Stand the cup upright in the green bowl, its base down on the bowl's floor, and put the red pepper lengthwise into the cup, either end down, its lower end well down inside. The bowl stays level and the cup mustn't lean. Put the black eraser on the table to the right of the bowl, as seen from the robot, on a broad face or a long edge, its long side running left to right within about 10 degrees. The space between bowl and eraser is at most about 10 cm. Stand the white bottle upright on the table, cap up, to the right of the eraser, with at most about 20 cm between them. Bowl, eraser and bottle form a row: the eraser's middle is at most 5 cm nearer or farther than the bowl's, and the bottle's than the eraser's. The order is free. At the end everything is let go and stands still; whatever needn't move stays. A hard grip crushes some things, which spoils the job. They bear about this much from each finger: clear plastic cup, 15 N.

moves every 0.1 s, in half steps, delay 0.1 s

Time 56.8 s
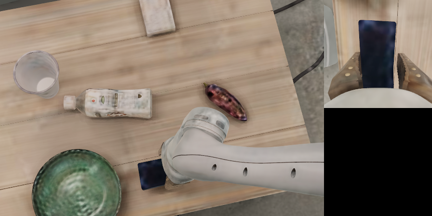C575 R503801290475597495521500402068e583673259

R500526498
R498522498
R498518500
R498514498
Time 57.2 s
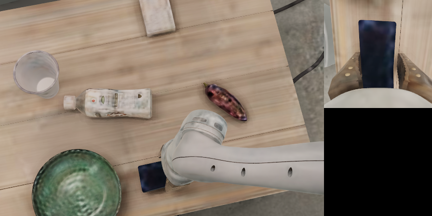C575 R503805290475597494522500402068e583676262

R498510500
R500506500500500500520
R500504500500500500520
R500502500500502500515
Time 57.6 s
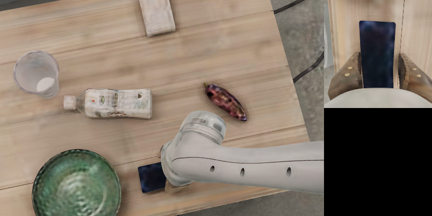C575 R503806290475597494522499402078e583677263

hold
hold
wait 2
R500490498
R500478498
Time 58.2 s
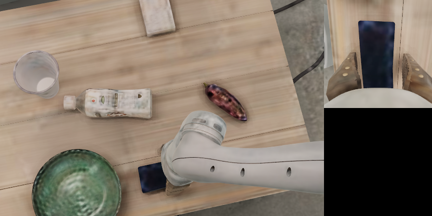C575 R503806290475597494521499402087e583677262

R500476500
R502476502
R500472500
R500468502
